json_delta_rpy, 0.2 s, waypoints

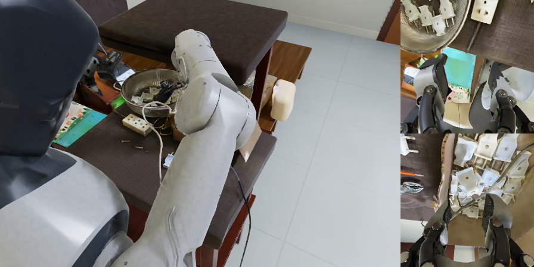R 506 -47 99, 3 -4 -100, 99 15 2, 44. L 458 285 151, 29 -22 -93, -95 -15 -26, 53. Camera -81 -367 714, 62 33 -71, 47 -88 0

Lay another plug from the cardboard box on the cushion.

{"right": {"position": {"x": 0.4, "y": 1.8, "z": -2.2}, "rotation": {"roll": 0.1, "pitch": 0.4, "yaw": 0.1}, "grip": 0.37}, "left": {"position": {"x": 0.0, "y": -0.1, "z": 0.0}, "rotation": {"roll": 0.0, "pitch": -0.1, "yaw": -0.1}}}
